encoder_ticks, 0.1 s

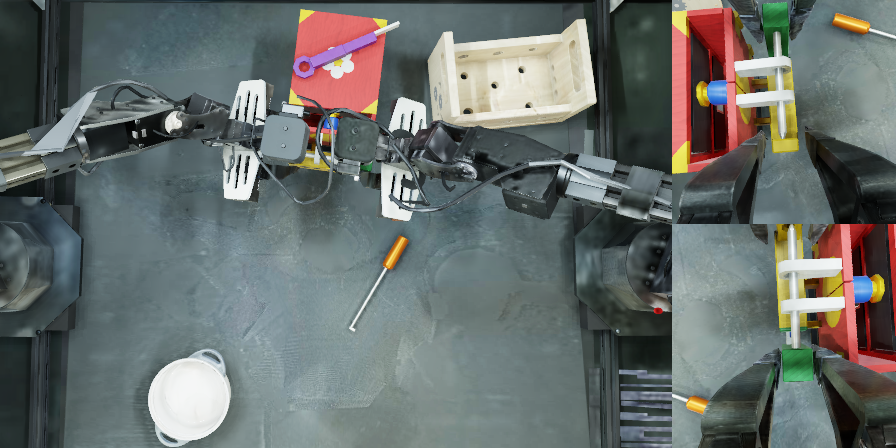R joints -22 3 28 16 26 -25, 139 -46 122, 9 54 -84, 99 -14 1, 19. L joints 30 4 29 -45 30 70, 151 50 126, -8 -63 -78, -99 13 -1, 29. Camera 3 4 952, 7 -2 -100, 0 -100 2
1798,2086,2370,2230,2342,1759,19,2384,2097,2379,1538,2393,2849,29

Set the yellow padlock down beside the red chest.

1798,2086,2370,2230,2342,1759,0,2384,2097,2379,1538,2393,2849,26
